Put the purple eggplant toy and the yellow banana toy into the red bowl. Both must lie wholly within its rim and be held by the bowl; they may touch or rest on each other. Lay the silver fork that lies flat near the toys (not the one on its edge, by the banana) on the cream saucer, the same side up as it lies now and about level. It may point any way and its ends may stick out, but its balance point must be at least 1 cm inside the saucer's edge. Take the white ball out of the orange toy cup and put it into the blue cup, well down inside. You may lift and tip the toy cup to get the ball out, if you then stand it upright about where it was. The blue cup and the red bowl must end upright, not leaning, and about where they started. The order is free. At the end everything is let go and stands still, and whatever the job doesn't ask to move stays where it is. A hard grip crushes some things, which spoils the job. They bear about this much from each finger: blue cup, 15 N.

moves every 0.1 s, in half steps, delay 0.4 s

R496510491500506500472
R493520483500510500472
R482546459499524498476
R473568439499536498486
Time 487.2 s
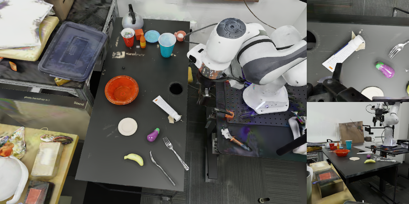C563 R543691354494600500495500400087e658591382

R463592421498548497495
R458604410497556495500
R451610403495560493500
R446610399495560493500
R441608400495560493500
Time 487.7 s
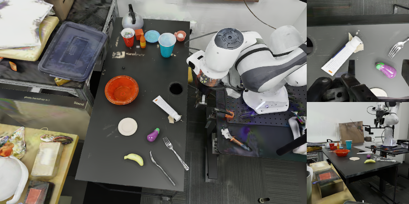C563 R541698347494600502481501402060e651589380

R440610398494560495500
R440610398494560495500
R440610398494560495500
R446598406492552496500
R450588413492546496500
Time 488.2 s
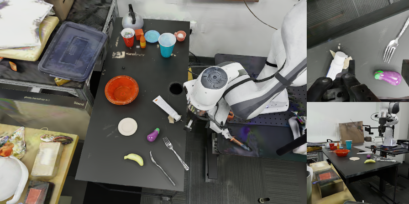C563 R536716332496600503451501413059e629587375

R461568432493536497500
R468550449496528498500
R476528468497518499500
R480512482498510501500
R483502490
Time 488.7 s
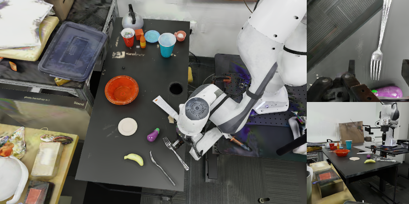C563 R529735316500600501424501435059e599593375

R485498496
R488496496
R489498498
R492498498
R494500499
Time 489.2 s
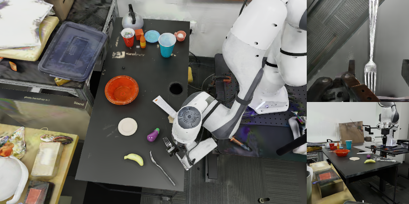C563 R527739312502600499420501440059e591597374

hold
hold
hold
hold
R500514500500500500474
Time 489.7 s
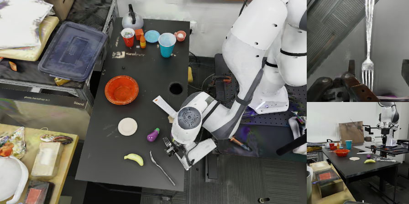C563 R526738312500600500419500441059e591597374

R501528502500500500474
R501560502500500500478
R502588503500500500488
R502604503
R504612502
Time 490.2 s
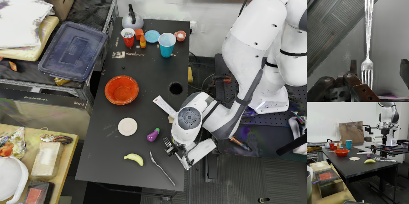C563 R526739312500600500419500441046e589598373

R502598499
R498582497
R495558496
R492538496500498500500
R492522496
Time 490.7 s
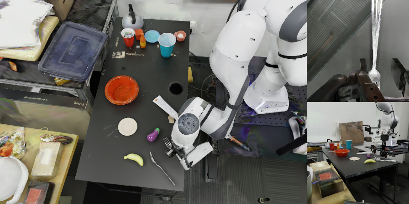C563 R527756314499600500420500441034e580604371

R495512496
R496512498
R499514498
R499516498
R500518500
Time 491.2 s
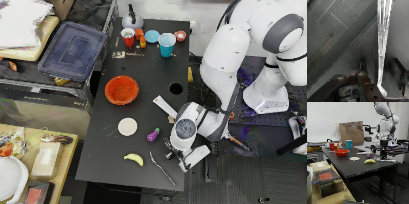C563 R526764314500600500420500440034e574610368

R502520499499502498495
R502522499499502498495
R503522501499502498492
R500500500500500500500
hold
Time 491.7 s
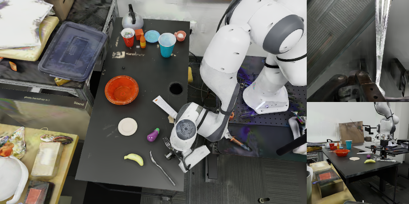C563 R526764313499600500420499440033e574610368

R501496502
R501494502
R501496502500500500492
R501496502500500500492
R501496502500500500478
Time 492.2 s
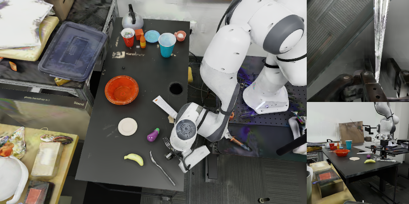C563 R525764313499600500420499440024e575610368

R502496503500500500483
R502496503500500500487
R502496503500500500493
R502496503500500500493
R502496503500500500493
R502496503
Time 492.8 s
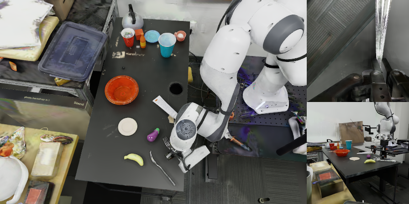C563 R525764313499600500420499440007e575610368

R502496503
R502496503
R502496503
R502496503
R502496503
R502496503
R501496502
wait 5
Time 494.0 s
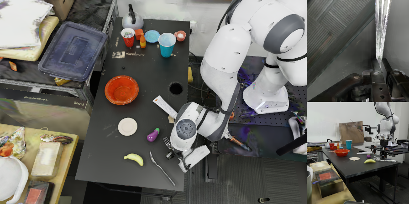C563 R525764314499600500420499440007e575610368

hold
R502486499
R502472499
R495432503501500497493
R490398510
R454394536501504494493
R422404560502506496493
R393440580502508496493
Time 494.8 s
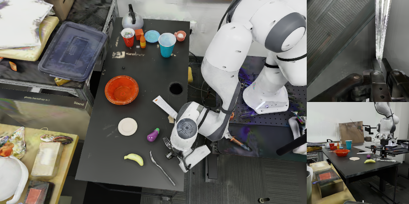C563 R525761312498600499420498440007e577608370

R373474584502508496493
R364496581501508494493
R358510575500508493493
R355518567499510491493
R351522562499510491493
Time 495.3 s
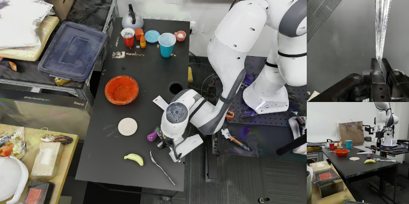C563 R511744323497600500417497444007e582603376

R358526558499508491493
R365528553497508492493
R384550543496506491493
R400568534497506492493
R431588516497502492493
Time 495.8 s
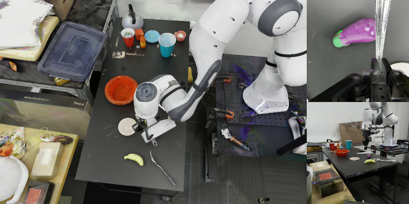C563 R486742340497600501413498450007e574609381

R455598504497500492493
R472594495499500491493
R479582490
R480564489
R483550490
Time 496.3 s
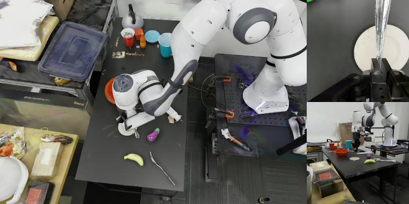C563 R471749348498600500411498454007e565618384

R484536491
R484526494
R485522496
R485520496
R488520496501496502517
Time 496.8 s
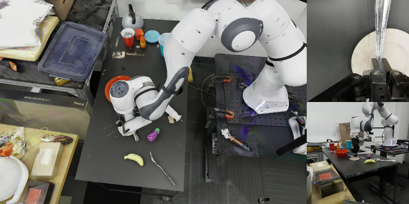C563 R470760348501600499411501454007e560626383

R489522495501496502517
R491520494501498502516
R494516495500498500507
R495508496
hold
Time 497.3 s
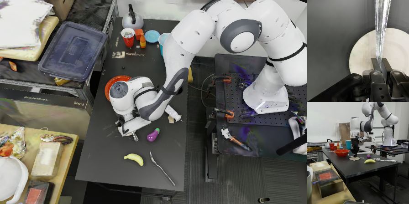C563 R469761348501600500411500454017e559627383

hold
R501496502
R503496501
R506498501
R506498501
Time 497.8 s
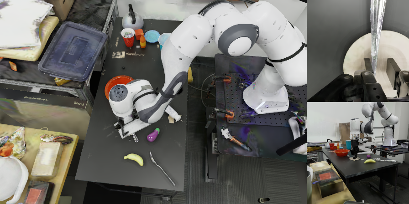C563 R467763347500600500412500453024e558629381

R506498501
R506498501
R506498501
R506498501
R506498501
R506498501
R506498501
R506498501
R504498502
R504496502
R503496501
R503496501
R501496502
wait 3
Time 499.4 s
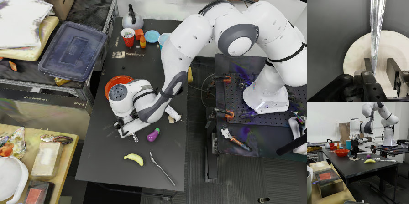C563 R467763347501600500412500453024e558629381

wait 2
R502482499
R502464499
R503416493500498500533
R507376488500494500533
R516368455502478499530
R527378426502462499520
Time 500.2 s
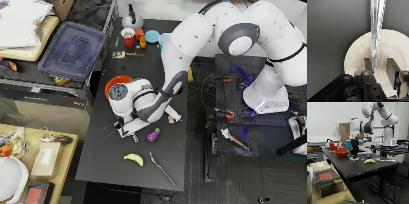C563 R467761347500600500412500453024e560627382

R537428398502448499511
R540474381502440499500
R537508376503436501500
R530524378504434502500
R519526393504440502500
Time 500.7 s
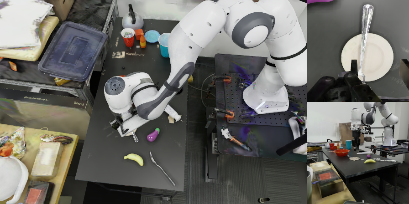C563 R469740337501600499420500440057e565619380

R508526405505446504500
R494522431505460504500
R483518454503470505500
R476516475503482505500
R472514490502490503500
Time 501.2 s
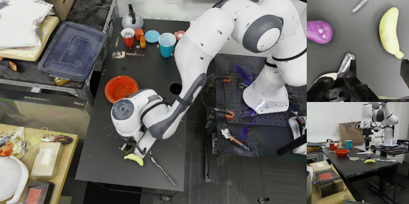C563 R480740314502600498450500414057e566618374

R471512496505496504500
R472512497
R472512497
R473512496
R477512494
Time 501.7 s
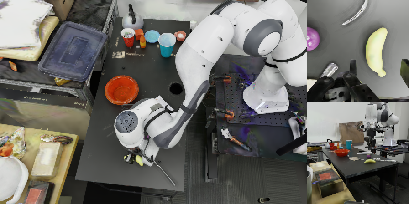C563 R481740308502600499461500408057e566619371

R482510495
R491506497
R494500499
hold
R501496504
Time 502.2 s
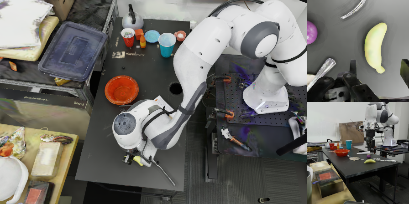C563 R478742308501600500462501407057e564621370

R502496503
R503498505
R505496504
R505496504
R504496502
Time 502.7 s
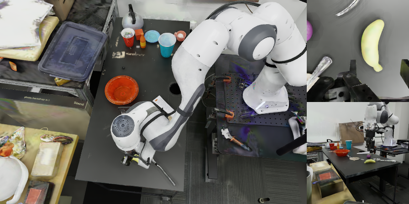C563 R477742307501600501461501408057e564623370

R504496502
R504496502
R504496502
R505498504
R505498504
R505500504
R504500502
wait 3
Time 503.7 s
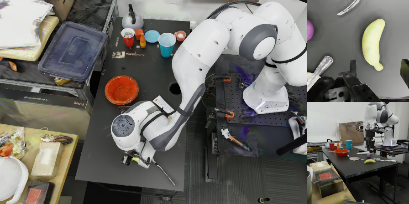C563 R477742308500600501461501408057e564622370

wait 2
R501516497
R501534497
R502568496497504499500
R500600490496506501500
R498614487497506502500
R496616483497504502500
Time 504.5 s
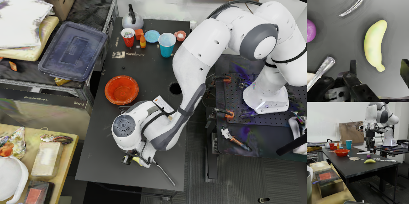C563 R478743309501600502461502408057e564623369

R492594481
R488568482
R482540484
R477522484496502505500
R477514484496502505500
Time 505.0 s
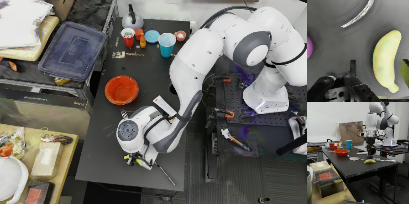C563 R481757310502600502458503409057e561627368

R477512484
R480514485498500504460
R481514486498500504460
R484514487498500504460
R489514491498500501460
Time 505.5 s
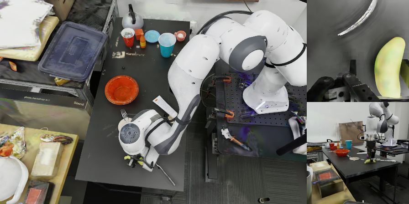C563 R481762309502600501457502410057e560631367

R494510495498500501466
R496508498500500500472
R500508500500498500473
R500508500500498500473
R503508501499500498473
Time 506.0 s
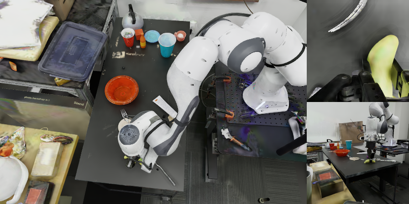C563 R479763307500600500457500410027e559632366

R503508501
R503508501
R503508501
R503508501
R503508501
R504508502
R504508502
R504508502
R504508502
R504508502
R504508502
R504508502
R504490502
R504472502
R503424505499498498490
R502378511499496498490
R500354546501484497490
R501346584501470494490
R501384625502456492490
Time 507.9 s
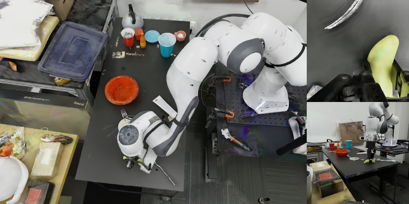C563 R478762307499600500457500410026e560631367

R503426650500448490490
R506462658499444488490
R508480654499442488490
R508484647498440489490
R504480640499438491490
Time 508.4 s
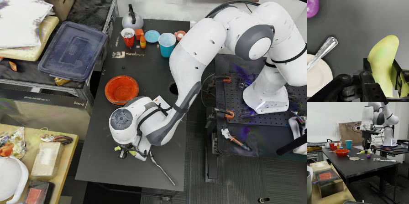C563 R469741320496600501473500404026e563623374

R500476638497438492490
R497474638498438494490
R495474639498438494490
R492474638498438494490
R487476637498436494490
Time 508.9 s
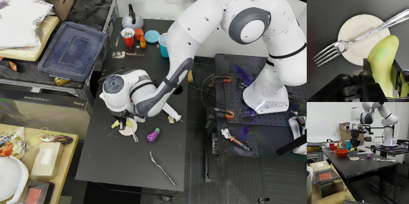C563 R463742350498600501507501400026e563621388

R481476636498436494490
R477488634498438494490
R474498632498438494490
R477534608498446494490
R480564584497454495490
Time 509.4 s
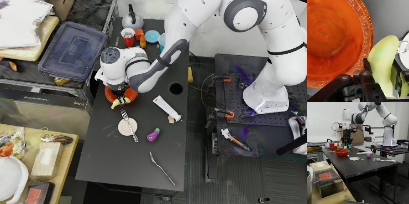C563 R458740378498600501542502409026e564622399

R488582547497468495490
R492588520498478497490
R491566504497486499490
R490544500498490501490
R490516500498492501490
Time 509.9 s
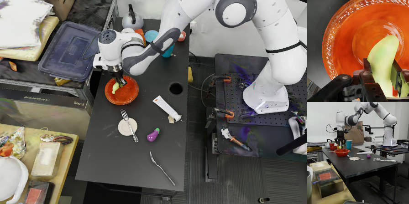C563 R455748400500600502567501425026e562629408

R491496501498494501490
R491486501499494503514
R494482502499494503509
R496484501500494500509
R498484501500494500500
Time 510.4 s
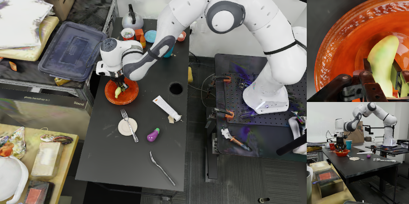C563 R454760400501600501569500428026e559637410

R500486500
R503490501
R506492501
R507492500
R507492500
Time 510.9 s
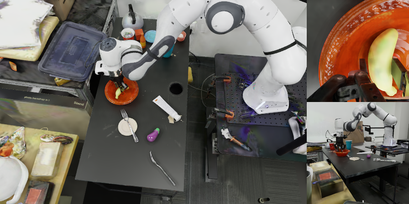C563 R453759400500600501570501429035e559637409

R509494499
R509496499
R509498499
R508500497
R506502498
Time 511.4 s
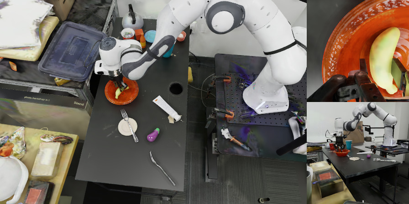C563 R452758400499600501571501430035e559637409

R504502499
hold
hold
hold
hold
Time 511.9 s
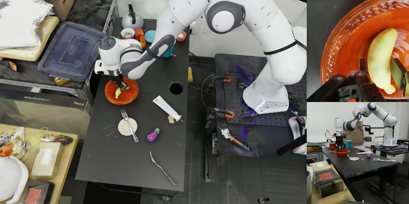C563 R453757400501600500571500429035e559637409

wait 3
R499484498
R499466498
R507426488500500500531
R515390480500500500531
R544392436500500500528
R571408401500500500519
R598448370501500497509
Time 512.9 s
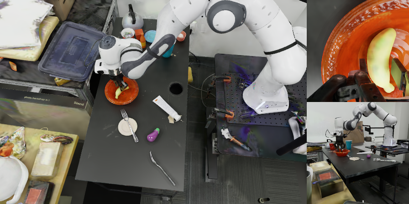C563 R453755400500600501571500429037e560634409

R611482357
R610500353
R605508351501504504500
R601506354499506506500
R598502353499506506500
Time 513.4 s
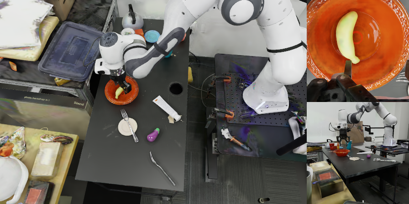C563 R463739383502600500572499431067e567620403

R593498357499504506500
R591496356500504507500
R576496371500504507500
R565496386498504508500
R542494416497504507500
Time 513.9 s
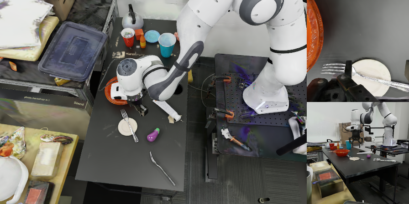C563 R483742355503600501572498431066e572611393

R524494440497504507500
R506494462497504507500
R495494475497504507500
R489494481497502507500
R488492482497502507500
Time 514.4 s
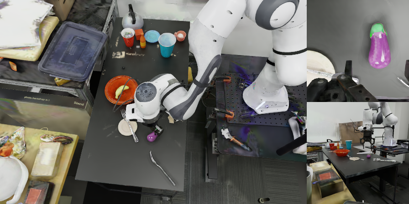C563 R497743335503600502572499430066e576607386

R488492482497502507500
R488492482497502507500
R490494485497502507500
R492496491
R494498499
